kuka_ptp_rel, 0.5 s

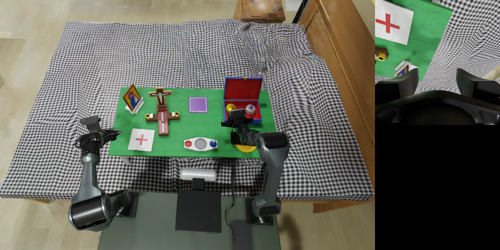R joints 9 123 -50 -5 -37 4, 491 -210 324, 84 17 -51, -20 98 0, 34. L joints 20 68 -42 2 39 -1, 263 397 459, 49 18 -85, -34 94 0, 61. Camera -138 21 1347, 47 1 -88, 5 -100 2

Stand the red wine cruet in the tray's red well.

R: PTP_REL {A1 0.06, A2 0.07, A3 -0.08, A4 0.04, A5 -0.04, A6 -0.03}
R: GRIP(33.5)
L: GRIP(61.7)
